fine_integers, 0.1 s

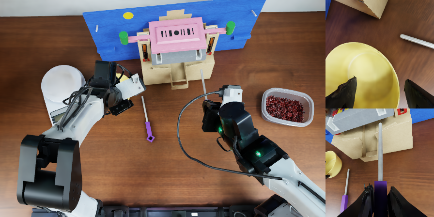R 305 -87 167, 76 28 -59, 9 -94 -33, 13. L 384 183 60, 42 -14 -90, -81 -51 -30, 60. Camera 29 38 895, 35 1 -94, -1 -100 -1
30525,-8716,16684,-25321,799,-11877,1348,38409,18273,6043,-25613,15077,-6707,5987

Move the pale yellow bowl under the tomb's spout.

30531,-8715,16693,-25301,801,-11896,0,37093,18445,3819,-25888,15233,-5907,5968
